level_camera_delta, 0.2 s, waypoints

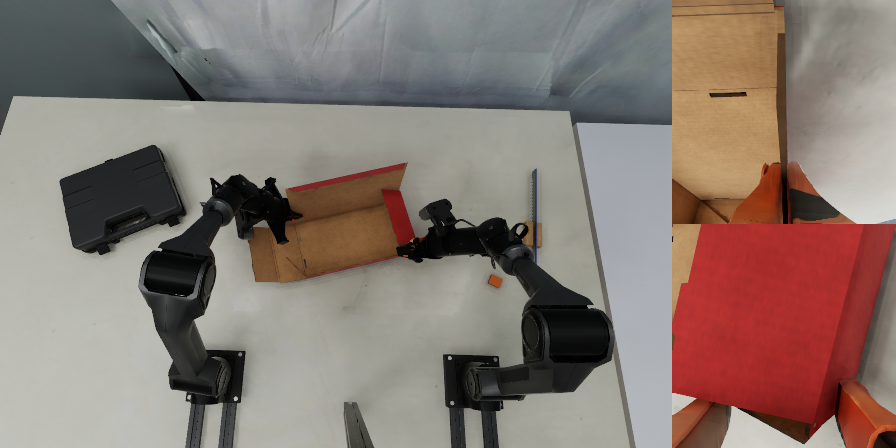R 180 895 229, -60 80 11, 76 51 40, 59. L -98 906 314, 58 80 12, -23 3 97, 2. Camera 971, 0 95 31, 100 0 0

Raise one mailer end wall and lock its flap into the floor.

R498498498499493500499 L513500490496502499498
